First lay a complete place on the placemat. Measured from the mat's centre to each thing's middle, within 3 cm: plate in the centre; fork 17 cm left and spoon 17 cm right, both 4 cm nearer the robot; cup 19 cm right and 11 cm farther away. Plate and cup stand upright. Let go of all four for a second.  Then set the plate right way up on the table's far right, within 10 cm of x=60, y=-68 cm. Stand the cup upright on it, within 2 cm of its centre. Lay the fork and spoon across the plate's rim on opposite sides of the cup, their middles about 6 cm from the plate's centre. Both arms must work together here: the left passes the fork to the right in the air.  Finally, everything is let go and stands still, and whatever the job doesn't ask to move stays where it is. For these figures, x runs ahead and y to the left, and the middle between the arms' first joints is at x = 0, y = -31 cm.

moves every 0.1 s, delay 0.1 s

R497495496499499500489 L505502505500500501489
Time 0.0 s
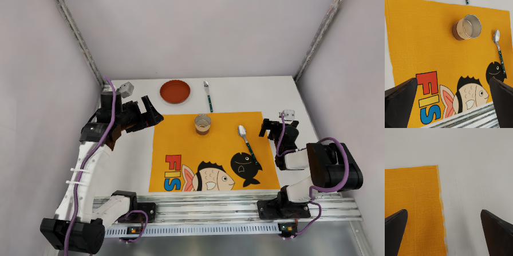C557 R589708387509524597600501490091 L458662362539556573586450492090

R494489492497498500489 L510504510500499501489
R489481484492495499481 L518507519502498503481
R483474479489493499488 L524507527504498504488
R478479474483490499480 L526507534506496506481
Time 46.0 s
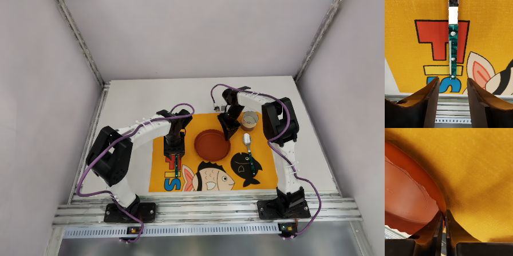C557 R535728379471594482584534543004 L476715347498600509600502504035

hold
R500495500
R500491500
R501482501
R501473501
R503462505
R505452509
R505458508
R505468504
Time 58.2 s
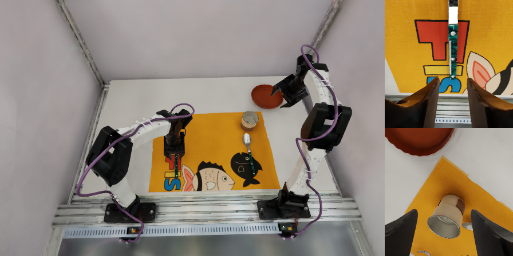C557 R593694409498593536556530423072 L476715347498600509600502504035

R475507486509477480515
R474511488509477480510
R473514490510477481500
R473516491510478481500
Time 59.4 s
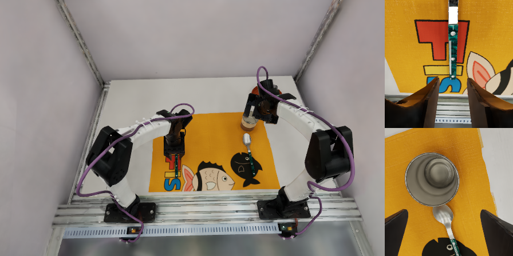C557 R568700390507584554596508475090 L476715347498600509600502504035

R496509502505494492500
R498509503504496494500
R498510502503497495500
R497513500503497495500
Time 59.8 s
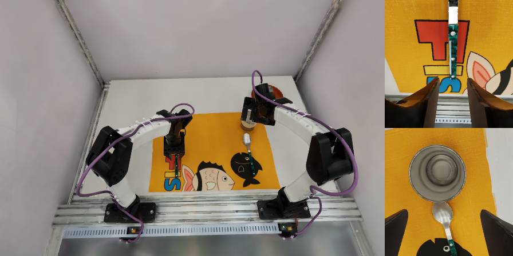C557 R566701388508582556598504480090 L476715347498600509600502504035

R495514499503497495500
R495514499503497495500
R497511502503497495500
R499508504503498496500
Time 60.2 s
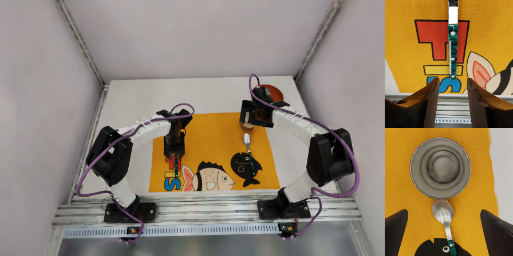C557 R564704387508582557598502483090 L476715347498600509600502504035

R501507504502499496500
R501507504502499497500
R501507503502499497500
R501507503502499497500
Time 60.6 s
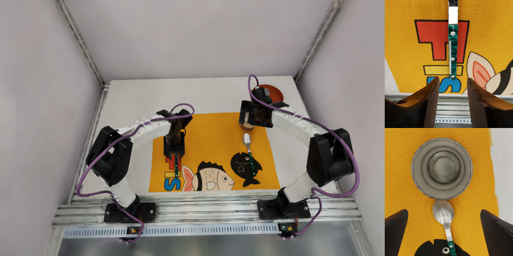C557 R564704387508581558599502483090 L476715347498600509600502504035

R501507502501499497500
R500505502
R500503502
R500504501
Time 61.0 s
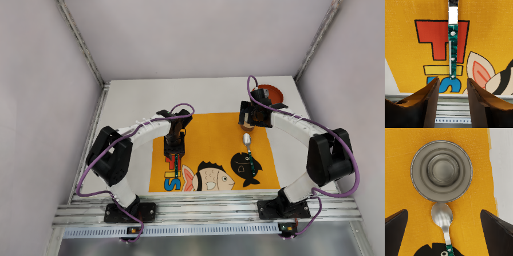C557 R564704388509580560599500484090 L476715347498600509600502504035

R500505499
R500505499
R500505498
R500504498
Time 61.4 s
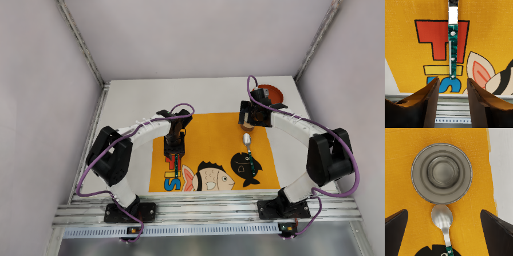C557 R564704388510579560599500484090 L476715347498600509600502504035

R500503498
R500501499
hold
R499507501
R499512503
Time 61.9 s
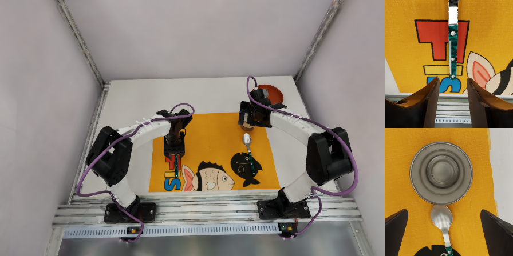C557 R564705388510580559599499484090 L476715347498600509600502504035

R499520506
R498524510
R499520517
R501514523503500502500
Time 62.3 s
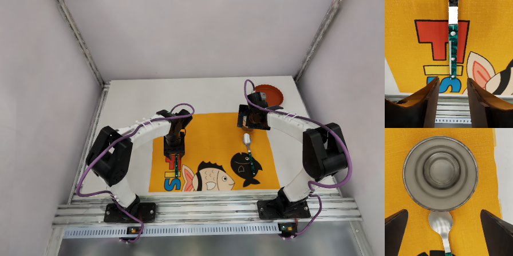C557 R564712388511582557599498485090 L476715347498600509600502504035

R501505521504500502500
R501500522505500502500
R502497524505500503500
R502495524505500503500
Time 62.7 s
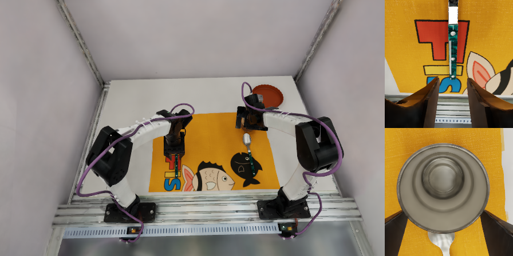C557 R564718391511582556599496485090 L476715347498600509600502504035

R502495524504501503500
R500491524505500503500
R498490524505500504500
R499489521505500504500
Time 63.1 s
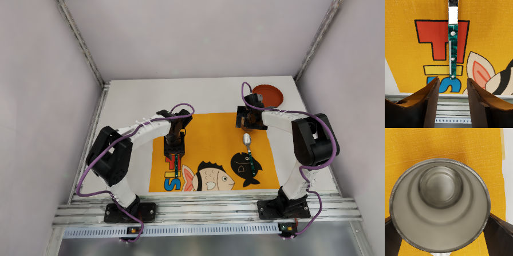C557 R565721394512582556599496485090 L476715347498600509600502504035

R500490521505500504500
R500491521505500503500
R499491521505500503500
R499490519505500503500
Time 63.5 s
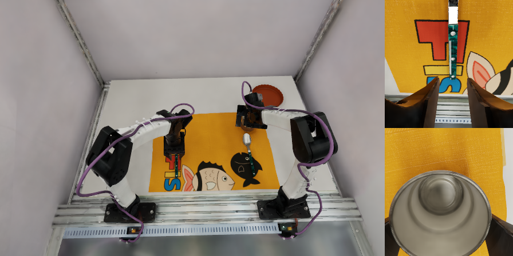C557 R565721396512582556599496485090 L476715347498600509600502504035

R499488517505500503500
R499487516505500503500
R499487515505500503500
R499487515505500504500
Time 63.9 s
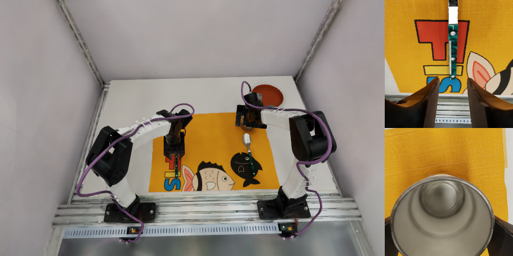C557 R565722396512582556599496485090 L476715347498600509600502504035

R499488513504500503500
R499493508502500502500
R499497503
hold
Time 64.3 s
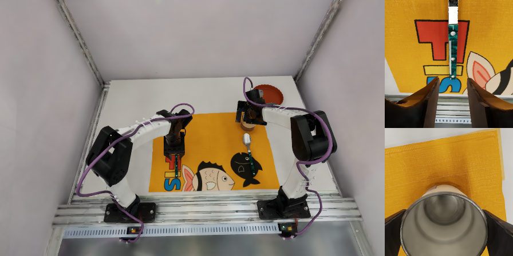C557 R565719400510580559599499484090 L476715347498600509600502504035

R500501498
R500501498
R501501498
R501501498
R501501498
R501501498
R501501498
R501501498
R501501498
hold
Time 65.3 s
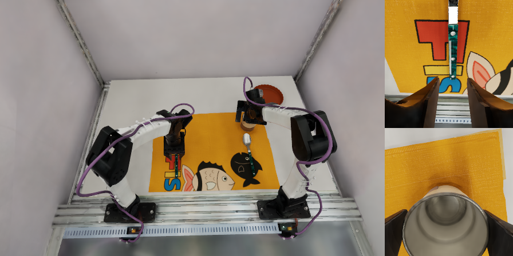C557 R564719400510580559599500485090 L476715347498600509600502504035

hold
hold
hold
hold
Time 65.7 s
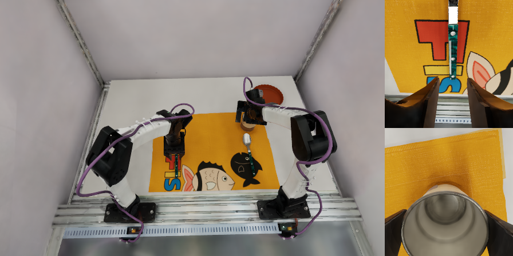C557 R565719400510580559599499485090 L476715347498600509600502504035

R500500500501500500477 L500505505
R500500500501500500477 L501510510
R500500500500500500484 L501517515
R500500500500500500495 L500524520
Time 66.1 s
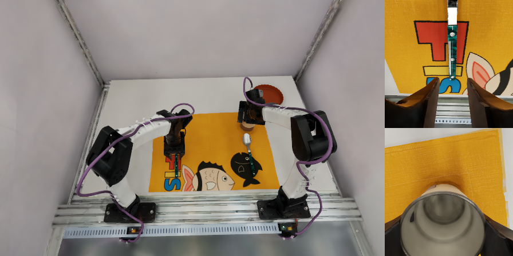C557 R565719400510580559599499485073 L476715348498600510600502503035

R500500500501500500495 L500527521
R500500500500500500495 L500526520
R500496500500500500505 L501524516
R500492500 L501523513
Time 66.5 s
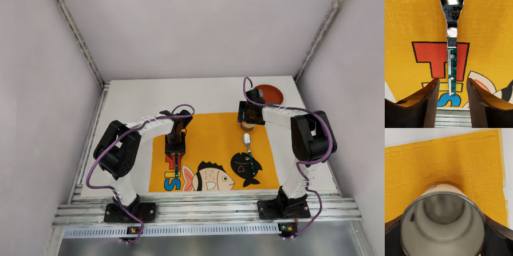C557 R565719400510580559599499485073 L476722352497600509600502503035

R500484501 L499521510
R500477501 L497520507
R500475502 L496516504
R501472505 L496512503
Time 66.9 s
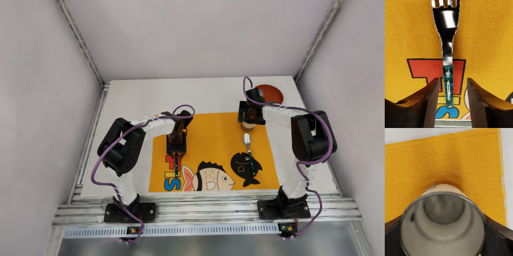C557 R565718399510582557599498485073 L477726355498599510600501503035

R501471506503500501500 L496510501
R502471506504500501500 L496509501
R502470507505500501500 L496509500
R501470506505500502500 L495509499
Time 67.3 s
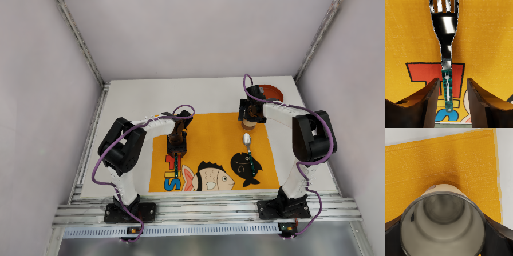C557 R565715400511582555599497485073 L477727356499599511600501503035

R500471507505500502500 L496508499
R500471508505500502500 L497505499
R500473507505500502500
R499476506504500502500
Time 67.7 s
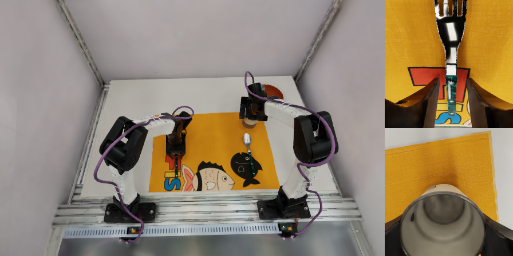C557 R566712400511582556599497484073 L476729355498600509600502503035

R499478505504500502500
R498479505504499502500
R498480505505499502500
R499480505505500502500
